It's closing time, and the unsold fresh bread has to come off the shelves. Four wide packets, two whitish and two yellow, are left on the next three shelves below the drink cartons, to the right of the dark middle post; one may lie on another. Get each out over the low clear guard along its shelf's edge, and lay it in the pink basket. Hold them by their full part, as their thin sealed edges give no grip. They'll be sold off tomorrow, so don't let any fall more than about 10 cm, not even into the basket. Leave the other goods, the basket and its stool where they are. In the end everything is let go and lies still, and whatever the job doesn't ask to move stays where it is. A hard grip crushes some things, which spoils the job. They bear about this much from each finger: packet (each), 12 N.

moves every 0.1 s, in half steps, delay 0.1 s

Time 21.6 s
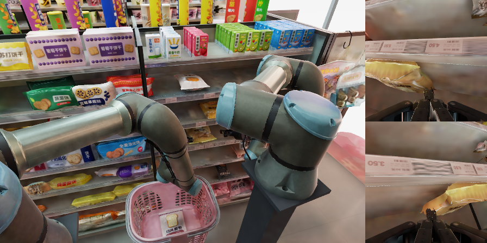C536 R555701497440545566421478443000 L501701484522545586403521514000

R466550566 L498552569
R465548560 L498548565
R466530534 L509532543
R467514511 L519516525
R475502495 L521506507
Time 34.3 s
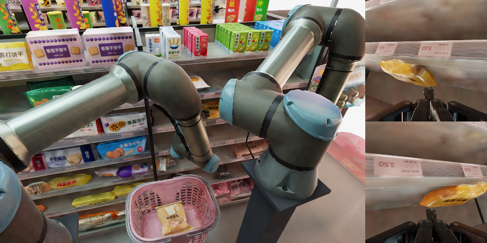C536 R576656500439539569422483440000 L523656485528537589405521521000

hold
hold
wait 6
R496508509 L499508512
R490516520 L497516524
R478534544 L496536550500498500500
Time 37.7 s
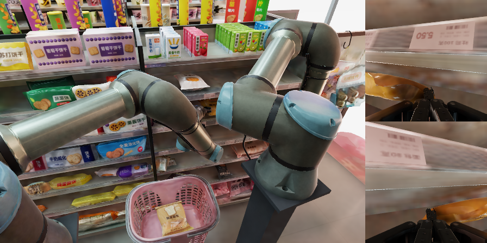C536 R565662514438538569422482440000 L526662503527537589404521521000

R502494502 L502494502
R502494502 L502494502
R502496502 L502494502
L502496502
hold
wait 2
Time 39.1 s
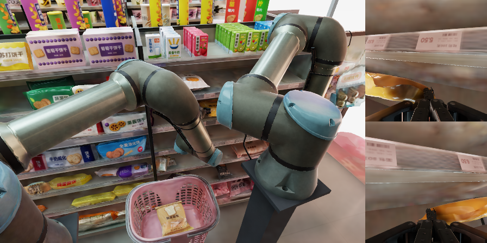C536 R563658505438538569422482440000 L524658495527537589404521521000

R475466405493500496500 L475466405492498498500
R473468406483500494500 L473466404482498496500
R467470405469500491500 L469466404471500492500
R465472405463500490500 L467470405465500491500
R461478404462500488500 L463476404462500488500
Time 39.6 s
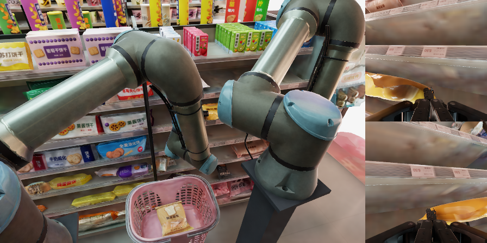C536 R556649482440549563421478442000 L518650471528546584405526517000

R459484403462500488500 L459482405459500489500
R452508406463500490500 L454506408464500488500
R448528409465500491500 L447528413467500491500
R441558412469500491500 L440558416471500492500
R436570415471502492500 L438566417471502492500
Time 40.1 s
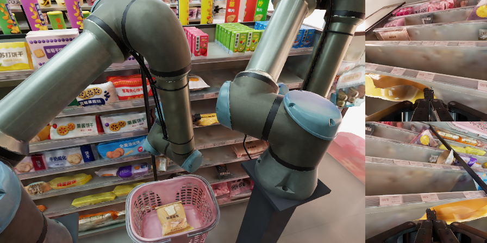C536 R546650461445569546419469450000 L508651450533566568408538508000

R434582415471502492500 L433578418473502492500
R432584414471502492500 L432586416473502492500
R433584412471500492500 L432588416473500494500
R433584412471500494500 L432586416471500494500
R433584412471500494500 L432586416471500494500
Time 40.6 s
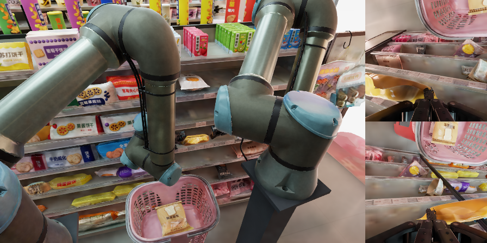C536 R533666444450580532417465457000 L495666433538576553410544501000

R434586415473502494500 L432586416473502492500
R434586415473502492500 L434586416473502492500
R434584415473502492500 L434586416473502492500
R434582416471500492500 L433584418473500492500
R436584417471500494500 L435584419473500494500
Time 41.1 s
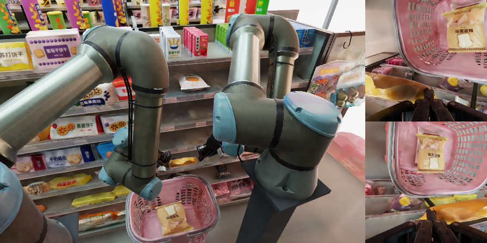C536 R516687423455589512414461467000 L478687413543584533413549490000

R450566436477500495500 L450566438478500495500
R465548452484502497500 L464550456484502497500
R485522476492502498500 L484524480492502498500
R493512486 L492512488
R498502498
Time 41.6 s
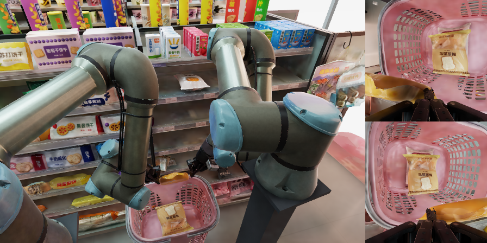C536 R507698412458591500413459473000 L469699402546586521415550484000

hold
R493514492498500500500 L493514494498500498500
R486528487495500497500 L486528489497500497500
R476562479495500497500 L473562482494500499500
R468586477494500499500 L468586479494500499500
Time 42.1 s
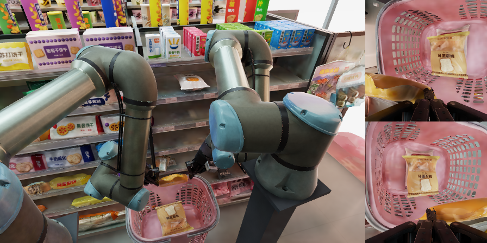C536 R506702411459591498412460474000 L468702401547586520415550483000

R471610490503500503500 L469610491502500500500
R476616505511500504500 L476616505512500502500
R486620516514500503500 L486622517515500505500
R490622516512500502500 L490624516513500505500
R496612507 L496614507505500505500
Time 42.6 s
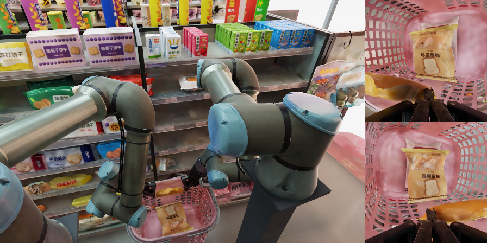C536 R501726411457590503413460472000 L463726402545586525414550485000

R499602496500500500500 L497602497
R504576482492500498500 L502578482493500505500
R506560473488500498500 L503560474489500502500
R511546459483500494500 L509546459481500502500
R512542452479500492500 L510544453476500499500
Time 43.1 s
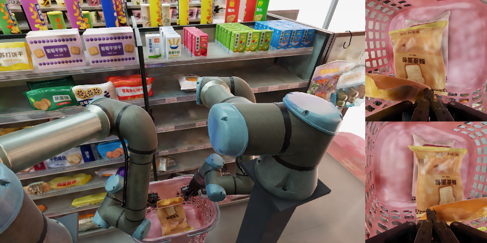C536 R501744410458591502413460472000 L463744401543587524413547484000

R515544450483500486500 L509544449478500510500
R512546453491500484500 L508546455482500519500
R509540465497500487500 L503538466489500522500
R505530477498500491500 L501530478490500516500
R502516488 L500516490496500509500
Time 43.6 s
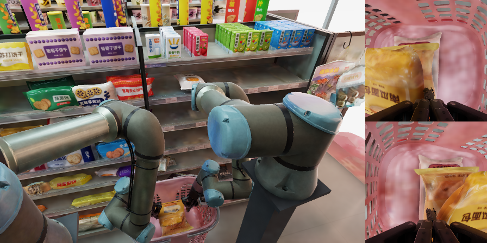C536 R504754401467594493409466476000 L465755391534594510409535477000

R502508492 L499508494
R503502497
R501502496
R501502496
R501502496
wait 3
R500504498 L498504498
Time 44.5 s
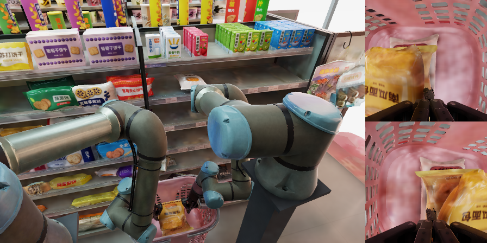C536 R504756400468594492409467476000 L465756390531595508408532477000

R503506497 L499508496
R505512495498500498500 L497514493496500499500
R508518493497500497500 L498518491
R511512496498500491500 L490512492495500505500
R515502499501500488500 L486504491496500511500
R512462511506500489500 L483464503499500514500
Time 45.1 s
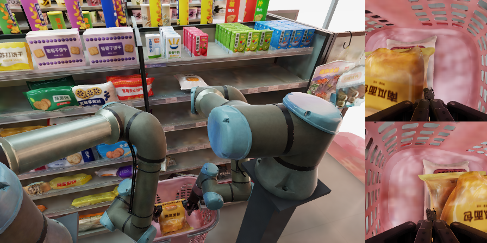C536 R505759399470595491408468477000 L464758389531595507408532477000

R508428522509500494500 L486430516504500509500
R500392531512500501500 L486392526509500504500
R497380532510500502500 L486382528510500502500
R497368534509500504500 L486368530510500502500
R497362534507500504500 L485364532508500502500
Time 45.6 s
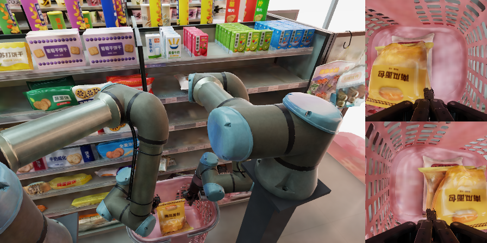C536 R506739403474596497407474475000 L461739392525596510406526478000

R495360534507500504500 L485362532508500500500
R495362532507500504500 L486362530508500500500
R497394526507500504500 L489394522508500500500
R498422520 L492422517
R498464512 L494466509
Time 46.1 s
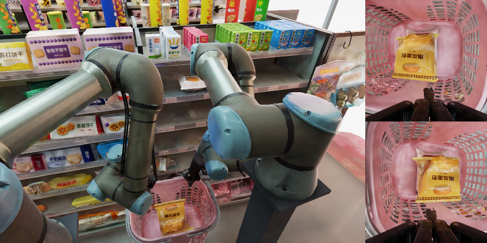C536 R506711410471596502408473473000 L458711397525596516406528480000

R499482506 L497484505
hold
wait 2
R506480511506500501500 L504480511504500501500
R512460521509500504500 L510462522510500502500
R525420546519500508500 L525418546520500502500
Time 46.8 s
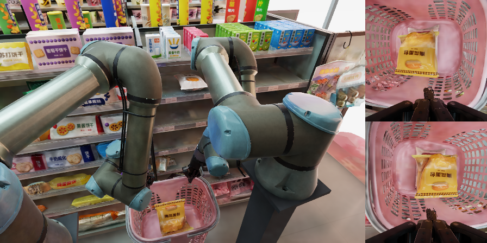C536 R506706411470595504408473473000 L458706399524595518406528480000

R534392562524500511500 L534392560526500501500
R542370574528500512500 L542370572533500501500
R542368574528498514500 L540370572533502501500
R542368574530498514500 L542368572532502503500
R542370574530498514500 L540368572532502503500
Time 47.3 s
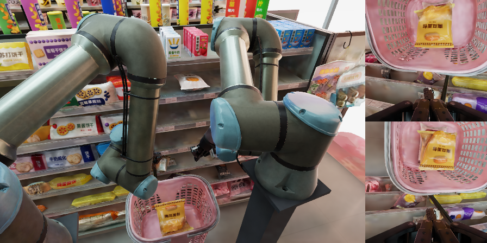C536 R513684424463591520410470468000 L465684412523590536406530486000

R542370574530498513500 L542368572532502503500
R542368574530496513500 L540370572532504503500
R540368572530496513500 L542368572532504503500
R542368572530496513500 L540370572530504502500
R542370574528498512500 L540368572530504502500
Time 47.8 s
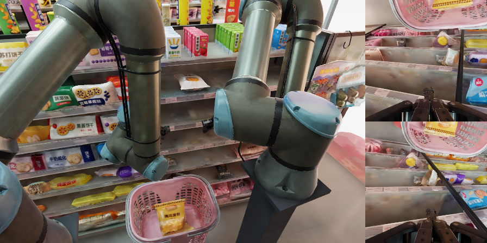C536 R523651442452578541415469457000 L475651430522578559405530497000

R542370574528496512500 L540368574532504503500
R540374574530496511500 L540372574532504505500
R540376574530496511500 L539376576532504505500
R536396581529496510500 L536396579530504504500
R533410587527496510500 L532412582530504504500
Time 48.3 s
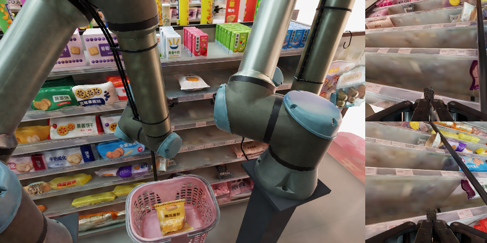C536 R532622459444561555419473448000 L484622447522562575404527507000

R523444593523498507500 L524442591524502503500
R520462596519500506500 L516464597520500504500
R511490603517500506500 L511494603516500503500
R511502604515500505500 L509508604515500505500
R503510582512500502500 L503516582511500504500
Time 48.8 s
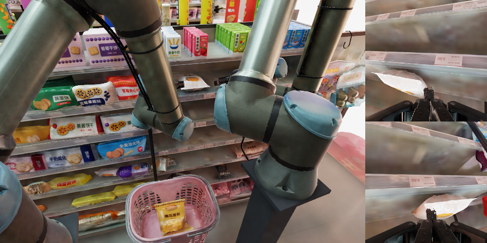C536 R537612481440548564421477443000 L489611469522548585403523512000

R504508560508500502500 L502510560509500504500
R500504527 L499508526
R501502513 L500504510
L500504500
hold
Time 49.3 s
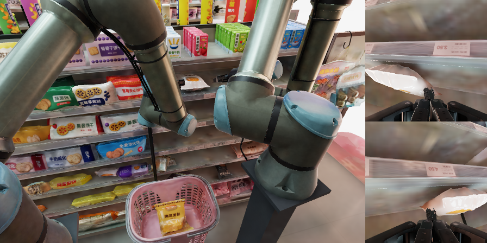C536 R537613491439544566421479442000 L489613479521544587403520514000

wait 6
R502500500502498500500 L503500497500498500500
R504500499 L505498495500496500500
R495512523 L500512518
R486526546 L492524545
R478538567 L485536568
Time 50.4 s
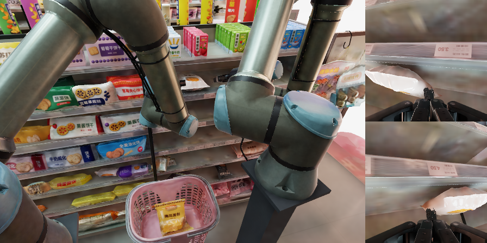C536 R537614493439543566422480441000 L489614480520544588403520512000

R478540567 L483538570
R475538558 L488534565
R475532550 L492528558
R474520525 L507516536
R474510509 L516508520
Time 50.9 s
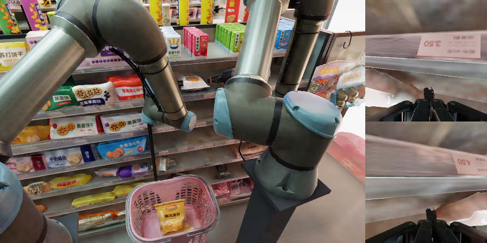C536 R532621507439543566422480441000 L487622495520544588403520512000

R481504494 L521502507
R485504495 L516502503
R493504496 L508500502
R495504497 L504500499
R498504498
